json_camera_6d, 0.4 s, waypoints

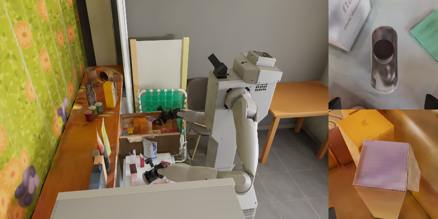R -55 86 1996, -73 27 62, 45 -50 74, 83. L -88 433 1586, -37 40 84, 79 -34 51, 67. Base. Head 0 41. Camera 1373, 0 -83 -56
{"right": {"position": [-0.055, 0.086, 1.996], "rotation": [-0.514, -0.822, -0.244, 0.445, -0.499, 0.743], "gripper": 0.083}, "left": {"position": [-0.088, 0.433, 1.586], "rotation": [-0.490, -0.851, 0.188, 0.791, -0.343, 0.507], "gripper": 0.067}, "base": [0.000, 0.000, 0.000], "head": [0.000, 0.721]}

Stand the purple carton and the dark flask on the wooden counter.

{"right": {"position": [-0.055, 0.086, 1.995], "rotation": [-0.515, -0.820, -0.249, 0.443, -0.504, 0.742], "gripper": 0.083}, "left": {"position": [-0.091, 0.438, 1.595], "rotation": [-0.480, -0.852, 0.210, 0.806, -0.333, 0.489], "gripper": 0.067}, "base": [0.000, 0.000, 0.000], "head": [0.000, 0.721]}
